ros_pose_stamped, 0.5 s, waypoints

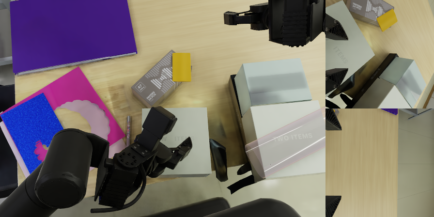R 588 -308 252, 66 0 -75, 0 -100 1, 108. L 307 -52 203, 39 -55 -73, -74 -66 10, 55. Camera 154 17 880, 32 -7 -94, -21 -98 0
right_pose: {position: {x: 0.5884, y: -0.3081, z: 0.2524}, orientation: {x: 0.936, y: 0.002, z: 0.353, w: 0.002}}
right_gripper: {position: 0.1080}
left_pose: {position: {x: 0.3071, y: -0.0515, z: 0.2032}, orientation: {x: 0.856, y: -0.365, z: 0.311, w: 0.191}}
left_gripper: {position: 0.0552}

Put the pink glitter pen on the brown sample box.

right_pose: {position: {x: 0.5883, y: -0.3081, z: 0.2523}, orientation: {x: 0.936, y: 0.002, z: 0.352, w: 0.002}}
left_pose: {position: {x: 0.3416, y: 0.0359, z: 0.1765}, orientation: {x: 0.904, y: -0.284, z: 0.283, w: 0.148}}
left_gripper: {position: 0.0340}
